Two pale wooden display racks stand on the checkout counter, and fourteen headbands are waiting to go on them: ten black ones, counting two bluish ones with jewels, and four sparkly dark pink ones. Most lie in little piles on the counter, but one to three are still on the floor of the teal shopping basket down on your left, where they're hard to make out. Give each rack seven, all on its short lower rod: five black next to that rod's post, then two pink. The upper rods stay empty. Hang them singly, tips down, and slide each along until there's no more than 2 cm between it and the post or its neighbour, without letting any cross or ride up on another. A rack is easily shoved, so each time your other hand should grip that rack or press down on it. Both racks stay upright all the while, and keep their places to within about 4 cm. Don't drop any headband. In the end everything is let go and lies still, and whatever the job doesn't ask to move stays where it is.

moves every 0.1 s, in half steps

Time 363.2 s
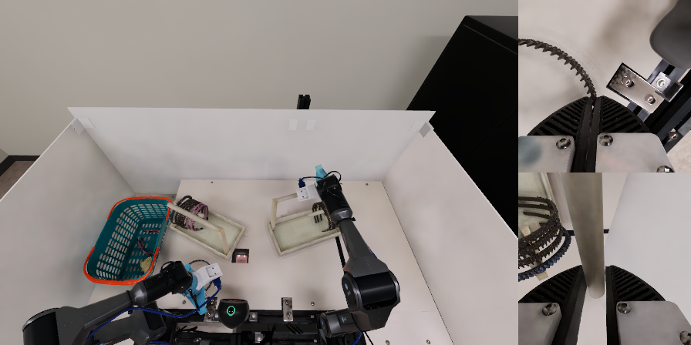C550 R567675378528577557473449582017 L453726291511599503552497414002

L500488504
L500490506
L500492504
L499496502
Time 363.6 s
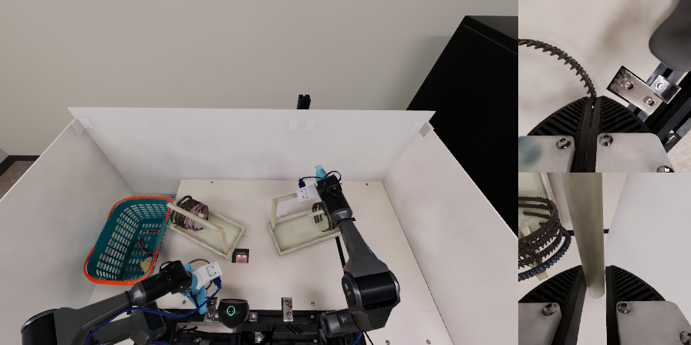C550 R567675378528577557473449582017 L454724292512599504552497415002

hold
hold
hold
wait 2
L500478506507500494500
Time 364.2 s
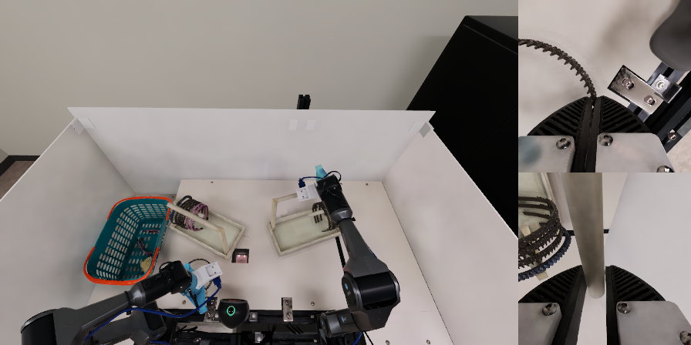C550 R567675378528577557473449582017 L454724292513599505552498415002

L500456511512500487500
L502434516518500483500
L504424517519500480500
L510406517523500475500
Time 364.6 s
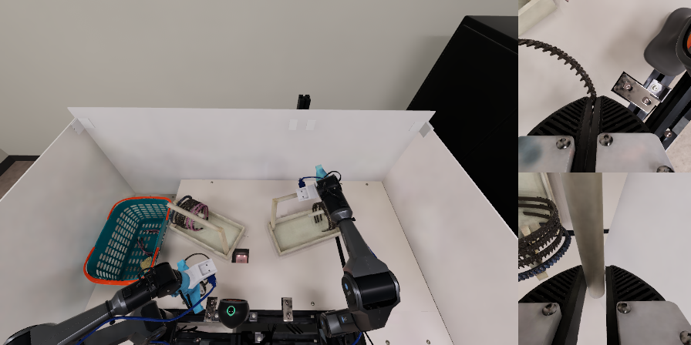C550 R567675378528577557473449582017 L455713294523596514552501414002

L518388518527502470500
L531376513529504466500
L545370507530506465500
L563376500524508462500
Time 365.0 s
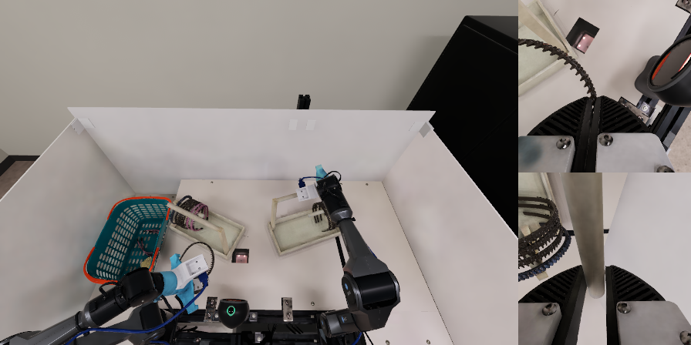C550 R567675378528577557473449582017 L461692296542586529549505413002

L577384497520508463500
L582410495514508467500
L586432496510508470500
L590450498509508473500
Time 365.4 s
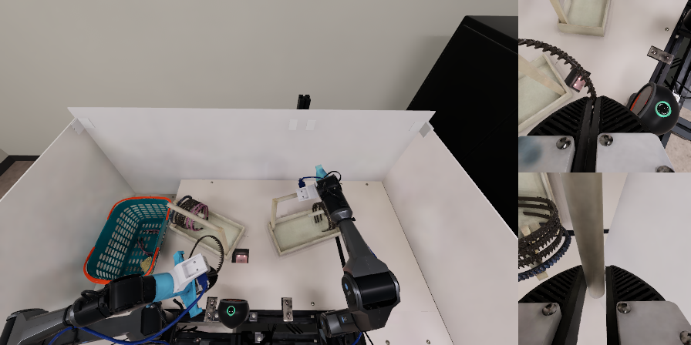C550 R567675378528577557473449582017 L472678295558574533546504411002

L572466499506506481500
L577474501506506481500
L586478501506506481500
L600480500506508479500
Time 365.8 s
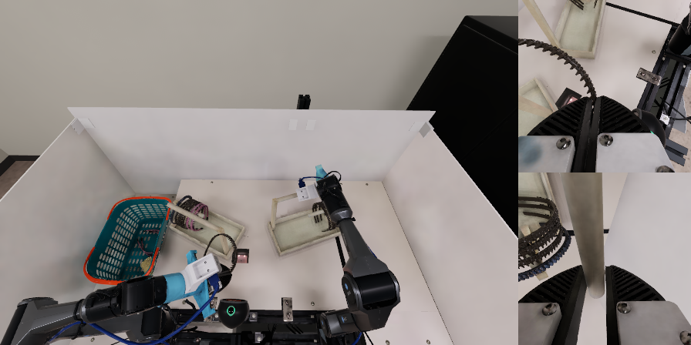C550 R567675378528577557473449582017 L484674294566568533543502410002

L575484501505506483500
L575490507505506483500
L583498512506506481500
L595500515506506479500
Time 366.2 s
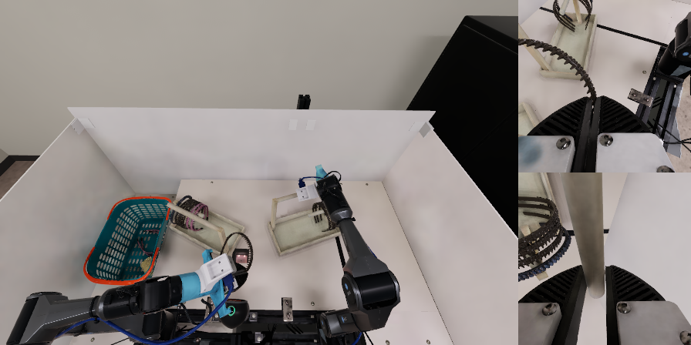C550 R567675378528577557473449582017 L496672295573561532540500408002

L575506513504504484500
L569514522504502484500
L572522529504502484500
L583524534506504481500
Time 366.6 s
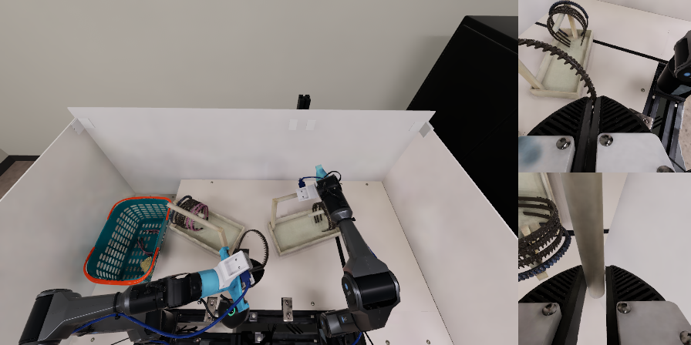C550 R567675378528577557473449582017 L508675299577555532539499408002

L565520526504504484500
L563520530506504485500
L567522538507502483500
L571526542506504481500
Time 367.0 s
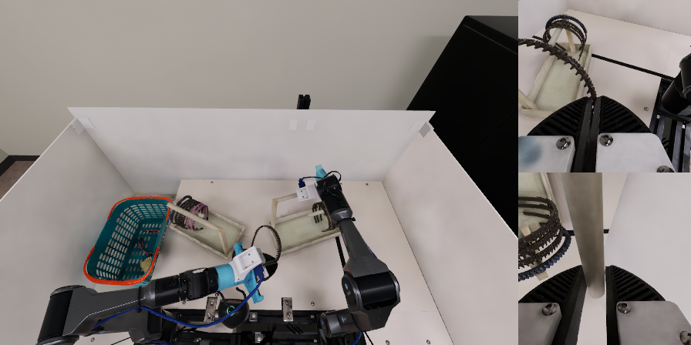C550 R567675378528577557473449582017 L518678304582547533538498408002

L572530545506504481500
L574530545504506480500
L571530544504506480500
L571532544505506478500
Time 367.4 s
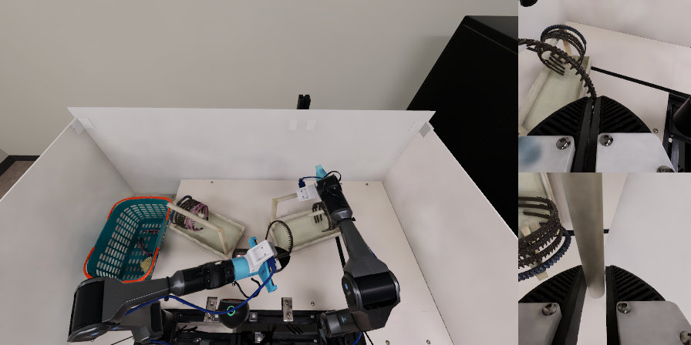C550 R567675378528577557473449582017 L529685311586540532536496407002

L570530546505508476500
L569524548506508474500
L563524552505506472500
L560526555505504472500
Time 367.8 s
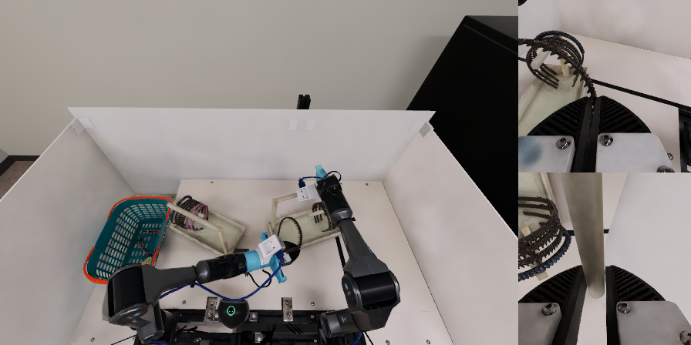C550 R567675378528577557473449582017 L540692319591530530533493406002

L556528558507504473500
L539518542506502479500
L534520544507500477500
L532524550506500474500
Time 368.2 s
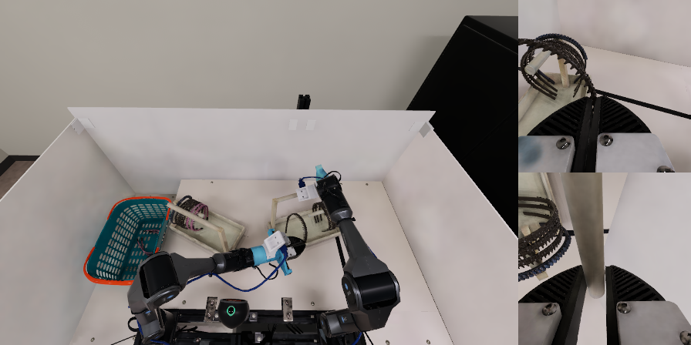C550 R567675378528577557473449582017 L547699326594520529531492405002

L533526552507500473500
L526522547505498476500
L518516540506498479500
L514510534506496481500
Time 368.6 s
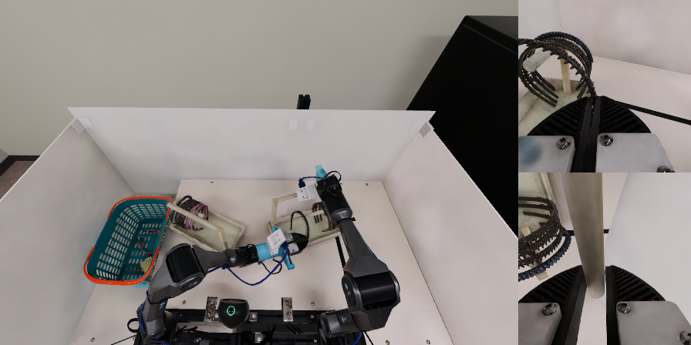C550 R567675378528577557473449582017 L551705333595511529530491405002

L509506530505496483500
L506504526503496486500
L505502524503496488500
L504502523503496488500
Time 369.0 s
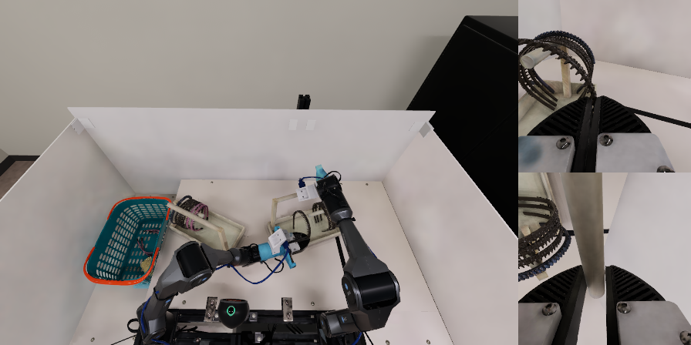C550 R567675378528577557473449582017 L554708335596506529529490405002

L502502522503496488500
L501502524503496488500
L502502522505498489500
L499498519504498491500
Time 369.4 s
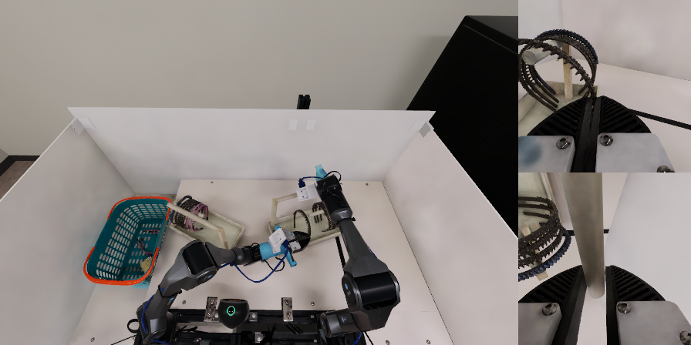C550 R567675378528577557473449582017 L555709337596503529529490405002

L497494514503498493500
L496492509502498494500
L497492507502498494500
L497492507502498494500
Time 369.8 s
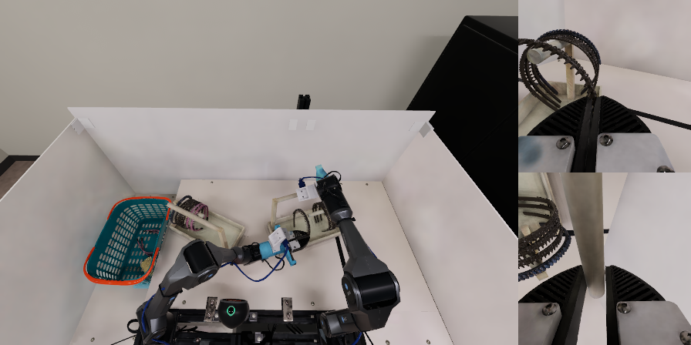C550 R567675378528577557473449582017 L555710338595502530530490405002

L497492507502498494500
L497494507
L498496506
L498498506
